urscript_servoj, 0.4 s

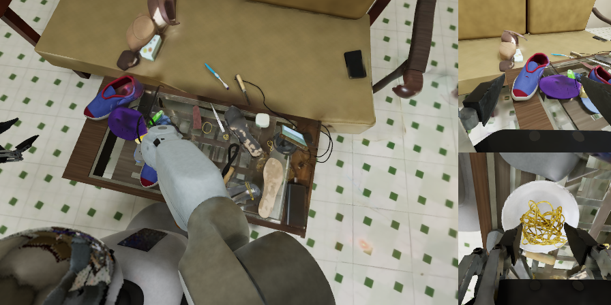R joints -80 -86 71 119 99 -34 -39, 296 -26 185, 1 -4 -100, 99 13 1, 53. L joints 123 -55 -121 -120 -67 35 55, 294 456 330, 89 -36 -29, -36 -93 4, 92. Camera 201 -183 945, 24 5 -97, 23 -97 0
servoj([-1.3940, -1.4994, 1.2423, 2.0747, 1.7260, -0.5977, -0.6833]) # right
rq_move(108) # right
servoj([2.1508, -0.9640, -2.1050, -2.1003, -1.1753, 0.6111, 0.9552]) # left
rq_move(0) # left

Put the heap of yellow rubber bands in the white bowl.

servoj([-1.5067, -1.5340, 1.2215, 2.1015, 1.7575, -0.5756, -0.5343]) # right
rq_move(126) # right
